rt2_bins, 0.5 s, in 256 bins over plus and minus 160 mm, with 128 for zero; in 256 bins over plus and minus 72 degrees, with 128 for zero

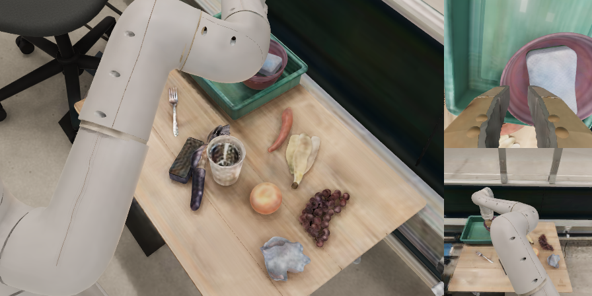R 742 169 131, 0 -1 -100, 99 11 0, 39. Camera 83 -506 1046, 37 43 -82, 76 -65 1

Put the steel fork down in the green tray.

0 15 152 106 128 128 76 193
